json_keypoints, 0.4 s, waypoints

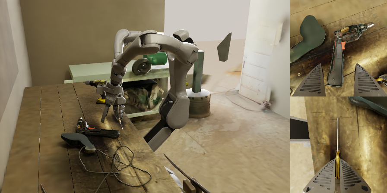R 133 -126 23, -1 4 -100, 100 -3 -1, 12. L 259 50 130, 29 -10 -95, -32 -95 0, 99. Base. Camera 417 1594 829, -25 -91 -34, -96 27 0
{"right": {"points": [134.4, -130.6, 143.1, 117.5, -125.3, 23.3, 149.0, -126.1, 23.0]}, "left": {"points": [224.1, 62.3, 243.9, 240.2, -6.1, 129.9, 278.2, 106.4, 129.7]}, "base": [0.0, 0.0, 0.000]}

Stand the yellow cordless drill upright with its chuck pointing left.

{"right": {"points": [136.6, -130.3, 141.0, 105.8, -124.6, 21.4, 165.3, -126.2, 20.8]}, "left": {"points": [224.4, 63.0, 242.9, 240.4, -6.4, 129.1, 278.4, 107.8, 128.4]}}
